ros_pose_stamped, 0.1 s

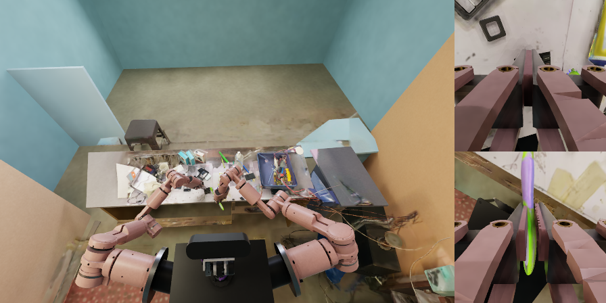R 381 19 48, 8 13 -99, 49 -87 -7, 7. L 498 120 20, 18 -45 -88, 11 -88 47, 0. Camera -118 -22 1187, 62 -2 -79, -4 -100 -1
right_pose: {position: {x: 0.3805, y: 0.0190, z: 0.0479}, orientation: {x: -0.965, y: -0.252, z: -0.056, w: 0.051}}
right_gripper: {position: 0.0068}
left_pose: {position: {x: 0.4976, y: 0.1202, z: 0.0196}, orientation: {x: 0.965, y: 0.077, z: 0.076, w: 0.237}}
left_gripper: {position: 0.0000}

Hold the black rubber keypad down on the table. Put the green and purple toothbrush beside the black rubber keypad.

right_pose: {position: {x: 0.3721, y: 0.0338, z: 0.0341}, orientation: {x: -0.966, y: -0.247, z: -0.050, w: 0.055}}
right_gripper: {position: 0.0000}
left_pose: {position: {x: 0.4975, y: 0.1203, z: 0.0196}, orientation: {x: 0.966, y: 0.077, z: 0.076, w: 0.237}}
